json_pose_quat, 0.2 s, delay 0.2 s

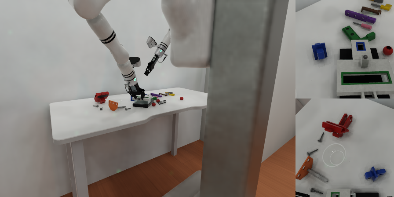R 405 -33 189, 17 52 -84, 63 -71 -31, 22. L 281 112 70, 41 -56 -72, -80 -60 1, 34. Camera -428 576 273, 78 -58 -24, -60 -80 0
{"right": {"position": [0.405, -0.033, 0.189], "rotation": [0.227, -0.910, -0.303, -0.170], "gripper": 0.022}, "left": {"position": [0.281, 0.112, 0.070], "rotation": [0.169, 0.831, -0.414, 0.332], "gripper": 0.034}}

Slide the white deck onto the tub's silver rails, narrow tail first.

{"right": {"gripper": 0.023}, "left": {"position": [0.273, 0.127, 0.084], "rotation": [0.165, 0.832, -0.413, 0.332]}}
